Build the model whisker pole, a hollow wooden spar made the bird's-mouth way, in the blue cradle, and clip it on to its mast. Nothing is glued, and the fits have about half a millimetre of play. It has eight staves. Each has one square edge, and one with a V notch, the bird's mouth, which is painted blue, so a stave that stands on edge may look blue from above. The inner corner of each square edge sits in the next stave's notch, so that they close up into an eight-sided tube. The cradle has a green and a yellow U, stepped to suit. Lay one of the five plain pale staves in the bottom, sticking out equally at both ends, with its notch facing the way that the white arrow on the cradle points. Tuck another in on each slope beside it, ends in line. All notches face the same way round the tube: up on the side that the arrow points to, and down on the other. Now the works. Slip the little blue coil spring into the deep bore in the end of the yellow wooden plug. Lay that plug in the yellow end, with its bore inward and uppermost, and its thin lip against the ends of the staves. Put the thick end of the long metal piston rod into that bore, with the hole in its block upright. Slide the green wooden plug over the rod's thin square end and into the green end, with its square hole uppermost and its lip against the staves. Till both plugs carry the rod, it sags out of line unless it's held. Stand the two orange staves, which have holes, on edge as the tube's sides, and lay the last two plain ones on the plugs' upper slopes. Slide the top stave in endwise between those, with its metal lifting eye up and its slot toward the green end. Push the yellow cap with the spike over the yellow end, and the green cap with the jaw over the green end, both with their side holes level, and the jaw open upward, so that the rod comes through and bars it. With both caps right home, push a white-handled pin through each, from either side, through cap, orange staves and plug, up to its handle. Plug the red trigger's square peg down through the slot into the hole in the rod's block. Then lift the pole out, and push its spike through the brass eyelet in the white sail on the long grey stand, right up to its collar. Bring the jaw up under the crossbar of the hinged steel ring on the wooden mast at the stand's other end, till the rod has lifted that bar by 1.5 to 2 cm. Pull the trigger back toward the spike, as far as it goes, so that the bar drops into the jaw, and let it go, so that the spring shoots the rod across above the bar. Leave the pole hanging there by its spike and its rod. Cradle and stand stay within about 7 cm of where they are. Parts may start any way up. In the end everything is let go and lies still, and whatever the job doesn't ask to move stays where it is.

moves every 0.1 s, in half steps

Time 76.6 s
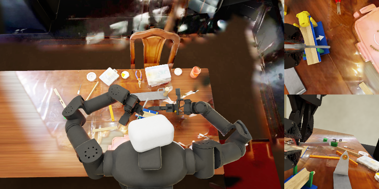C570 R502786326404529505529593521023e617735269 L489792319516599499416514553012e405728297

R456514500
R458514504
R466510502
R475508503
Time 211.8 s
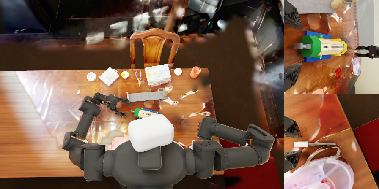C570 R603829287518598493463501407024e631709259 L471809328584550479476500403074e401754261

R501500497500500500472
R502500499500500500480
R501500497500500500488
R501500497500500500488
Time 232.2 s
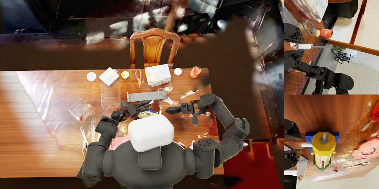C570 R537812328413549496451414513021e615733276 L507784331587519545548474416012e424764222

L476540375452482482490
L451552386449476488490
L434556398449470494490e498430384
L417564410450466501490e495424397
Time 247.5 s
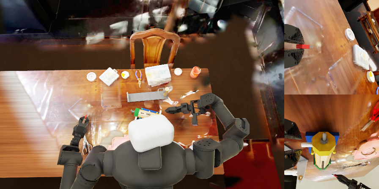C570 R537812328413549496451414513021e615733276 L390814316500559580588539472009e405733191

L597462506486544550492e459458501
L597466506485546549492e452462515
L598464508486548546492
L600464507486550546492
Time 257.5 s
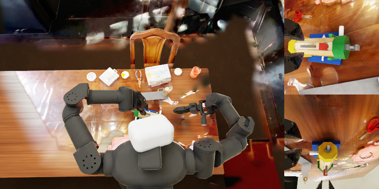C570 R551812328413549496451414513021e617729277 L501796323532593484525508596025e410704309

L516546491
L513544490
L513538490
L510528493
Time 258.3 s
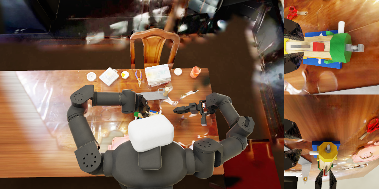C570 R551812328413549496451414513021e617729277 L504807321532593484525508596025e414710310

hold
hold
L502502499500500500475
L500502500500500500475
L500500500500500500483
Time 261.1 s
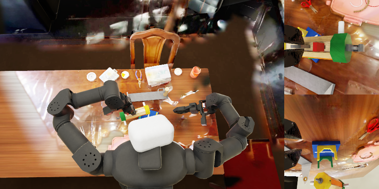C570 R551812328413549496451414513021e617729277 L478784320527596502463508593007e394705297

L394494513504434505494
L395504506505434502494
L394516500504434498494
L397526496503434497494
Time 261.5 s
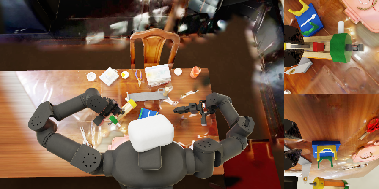C570 R551812328413549496451414513021e617729277 L457786323522596517425505566007e379703279

L404548495504438494494
L412566494506444493494
L424580488504452494494
L437584487501460493494
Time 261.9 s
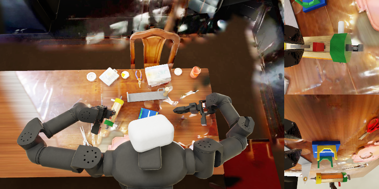C570 R551812328413549496451414513021e617729277 L440799323517594529406507533007e371703260

L459564488499472494494
L470544492499482498494
L488520499501492497494
L496506500
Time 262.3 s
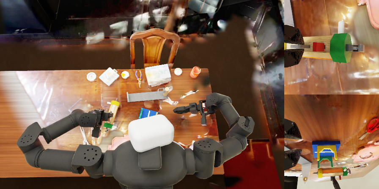C570 R551812328413549496451414513021e617729277 L435807321516594531403508523007e370704256

hold
L500496504
L500496504
L502498504
L502498504
L502498504
L502498504
L502498504
L502498504
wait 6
L500508500
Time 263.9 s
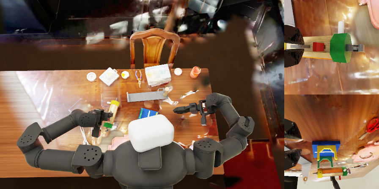C570 R551812328413549496451414513021e617729277 L435807322516594532403509523007e370704256

L499516498
L498524495
L499528492
L499522494
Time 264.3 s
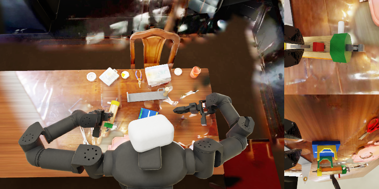C570 R551812328413549496451414513021e617729277 L435811322516593532403509523007e371705257

L499516494
L500512496
L500512496
L499508494
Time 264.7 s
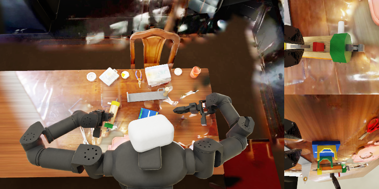C570 R551812328413549496451414513021e617729277 L435812322516593532403509523007e371706257

L498504495
L498502496
L498504496
L498504496
L498502496
L498502496
L498502496
L498502496
L498502496
L498502496
L498502496
L498502496
L498502496501500502515
L499502498501500502515
L501502497498500501513
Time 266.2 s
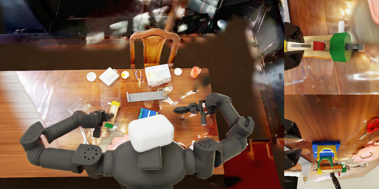C570 R551812328413549496451414513021e617729277 L435813322515593532403508523017e371706257

L501502497498500501506
hold
hold
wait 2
L500500500487502501500
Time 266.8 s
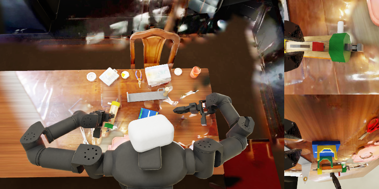C570 R551812328413549496451414513021e617729277 L435813321515594529403509523019e371706259

L498500501476502504500
L498496514471502509500
L499498513467502509500
L502498514465504509500
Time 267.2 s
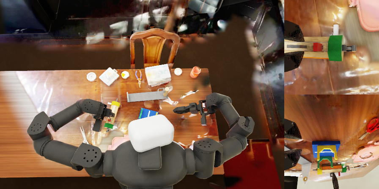C570 R551812328413549496451414513021e617729277 L435813320510599505403509522019e377709272

L498498516463504510500
L499498513463504510500
L496500511463502510500
L497502508467502509500
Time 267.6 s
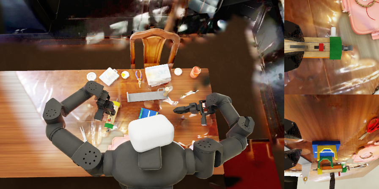C570 R551812328413549496451414513021e617729277 L435813321505598480403509523019e387711288

L497504508471502509500e569520565
L496504506484500507500e543516536
L499504503
hold
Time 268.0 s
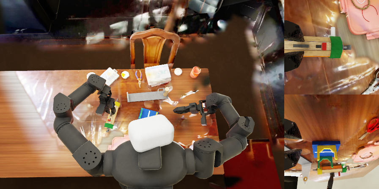C570 R551812328413549496451414513021e617729277 L435813322500595468403508522019e395714296

hold
hold
hold
L499502498499500498480
L499502498499500498480
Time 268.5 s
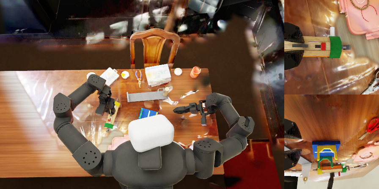C570 R551812328413549496451414513021e617729277 L435813322501595468403508522010e395714296

L500500500500500500487
L499500503501500502494
L501500502500500500494
L501500502500500500494
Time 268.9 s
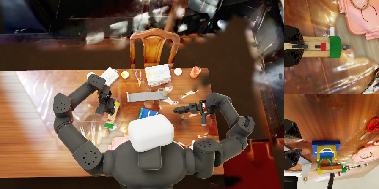C570 R551812328413549496451414513021e617729277 L435813322501595468403508522007e395714296

hold
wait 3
R500500500500500500479 L498496501
R500500500500500500479 L500492500
R500500500500500500485 L503474503502498499494
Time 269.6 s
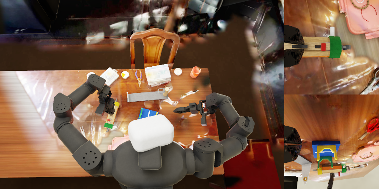C570 R551812328413549496451414513000e617729277 L435812322500595468403508522007e395713296

L509458505502494499494
L525438517504480498494
L540424526506468499494
R499490507508494499500 L560412536508454499494
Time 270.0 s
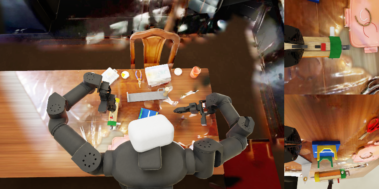C570 R551812328413549496451414512000e618728277 L441800326506595471400507503007e390707294

R498478514516490497500 L573406544510444498494
R492456530532480494500 L581406547509440496494
R490440542544472491500 L583404548508438494494
R486424552552466489500 L588416548506436493494e491494491
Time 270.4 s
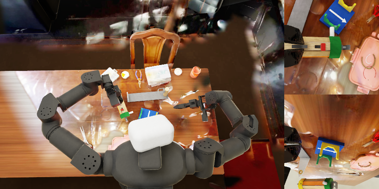C570 R550803334416555495447417483000e620723277 L456782336518596481410509458007e386701291

R487420554556462488500 L589426550505436491494e501504502
R484418556557458490500 L592448548501436488494
R484420556555456490500 L592462548501436487494
R484426556554456489500 L591476546498438486494
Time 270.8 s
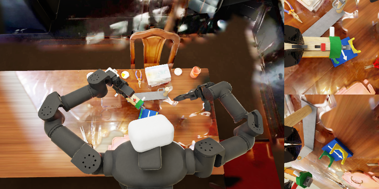C570 R548788346423564495453438437000e622716280 L473774346532595494442514420007e389703294

R485430555554454489500 L591484546495438485494
R485434553550452490500 L592496548492438482494e551542540
R484438551550452488500 L593502550491438480494e561560538
R484440551548450489500 L587516546490444478494
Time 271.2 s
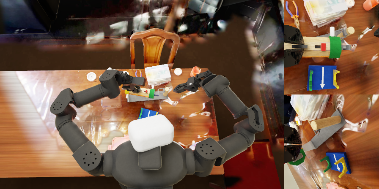C570 R546775356430572494477470407000e620712284 L490775356543590505486512402007e399710301

R485442553546450490500 L581526542491450480494
R478466547540456491500 L557538529493464484494
R469488538533462491500 L541540519495478489494
R454524519519476494500 L518542510498490495494
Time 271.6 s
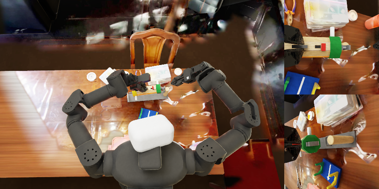C570 R542769365436577495504496400000e617712290 L499783361548587511509508401007e408721303

R447548509510488498500 L509538505
R453552497502494499500 L504526505
R467546495 L503518503
R484524498 L506504504
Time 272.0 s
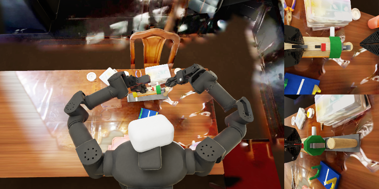C570 R533777366438578494509500400000e612716294 L500790361549587511510507401007e409724302

R497510497 L505498502
L506494504
L506494504
L506492504
L504492505
L504492505
L504492505e501508497
L504492505e501508497
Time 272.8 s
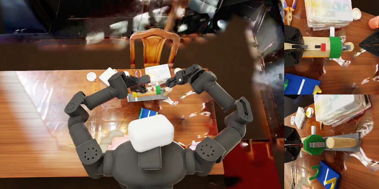C570 R532778365438578494509500400000e612716294 L499790361548587511510507401007e409725302

L508492503
L508492503
L506492504
L506492504
L506492504
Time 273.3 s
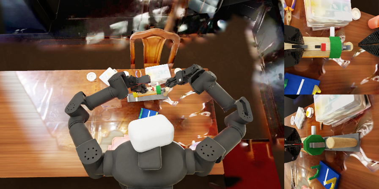C570 R532778365438578494509500400000e612716294 L500790361549587511510507401007e409725301

L503494503
L503494503
L503494503
L501494502
L499494503
L497494503
L496494502
L496492502
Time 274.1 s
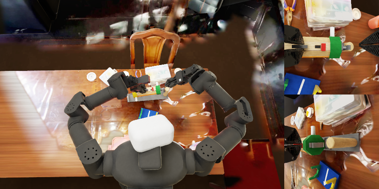C570 R532778365438578494509500400000e612716294 L499790361549587511510507401007e408725301

L496492502
L499494503
L502494504
L503494503
L503494503
L503494503
L503494503
L503496501
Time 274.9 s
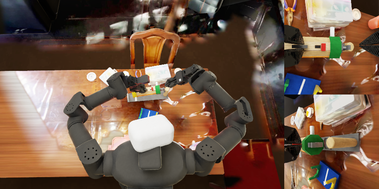C570 R532778365438578494509500400000e612716294 L499789361549586511510507401007e408725301

L503496501
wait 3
L496500502
L489500500
L482504499498500501494
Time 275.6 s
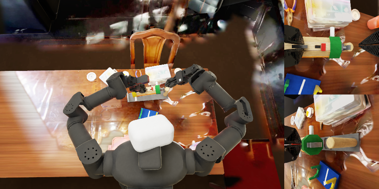C570 R532778365438578494509500400000e612716294 L498789361549586511510508401007e407725301

L477508497
L475510498500500504494
L471514498
L475512494498502505494
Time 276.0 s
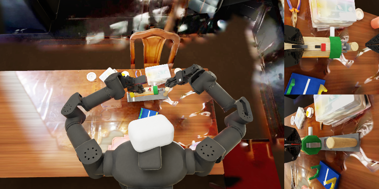C570 R532778365438578494509500400000e612716294 L494790361548587511509507401007e405724300

L477512493499504507494
L490514487500512511494
L496518482500520515494
L505520482499518518494
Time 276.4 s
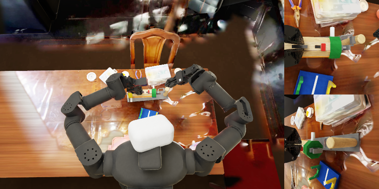C570 R532778365438578494509500400000e612716294 L492793358542591506499508400007e406722301

L507524486499512522494
L506526493500506524494
L507528497501502526494
L504528505502496523494
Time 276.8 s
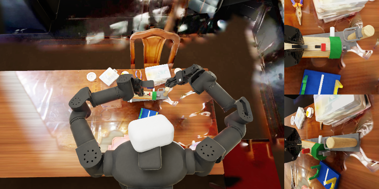C570 R532778365438578494509500400000e612716294 L494798357527596505494507400007e415720307

L505526506502492523494
L499518518500484515494
L499508522501480506494
L490502522500480500494
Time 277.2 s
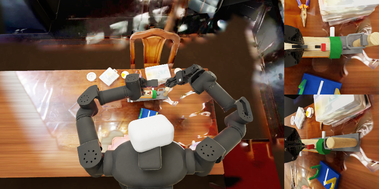C570 R532778365438578494509500400000e612716294 L495800360518598508504508400007e423720310

L493498514499486498494
L494500507499492498494
L496502502
L496502500
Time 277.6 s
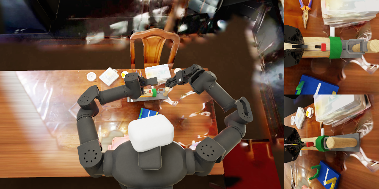C570 R532778365438578494509500400000e612716294 L494800361519598509509507401007e424721310

L494502501
L494502501
L494504501
L496502500
L496502500
L494502501
L494502501
L496502500
L496502500
L494502501
R484508498 L494500501499500498494
R471514498 L494498501
R455518492 L491496500498498496494
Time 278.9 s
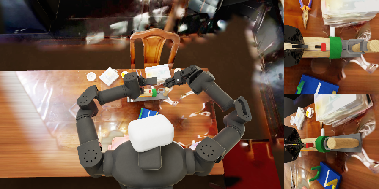C570 R529780365438578495509500400000e611717295 L494799361520598508508507401007e422721309

R453520493 L491492500499498494494
R448522493 L492492501500500491494
R448522493 L492494501501500493494
R448522493 L492496501500498496494
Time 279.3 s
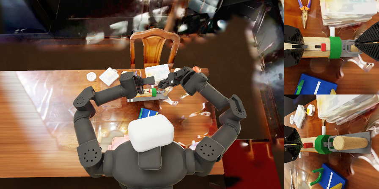C570 R519784365438578495509500400000e607720298 L493798361525596508509506401007e418722308

R450522492 L494496501500498496494
R462524493 L492494501501500493494
R473526495 L491494500501500493494
R483528497 L492496501500498496494
